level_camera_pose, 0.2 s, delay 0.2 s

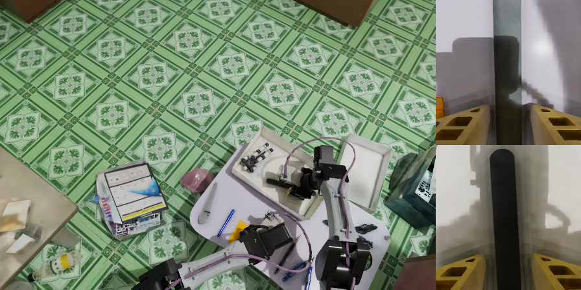R 261 1046 327, -36 92 16, 32 -3 95, 37. L 142 1048 150, 20 94 28, 82 -1 -57, 32. Camera 1321, 0 91 42, 100 0 0
R565761332464592516532497595037 L536762287520594528582499443032

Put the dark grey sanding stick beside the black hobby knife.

R566762332465593515531497595028 L535763287518594528582501443033
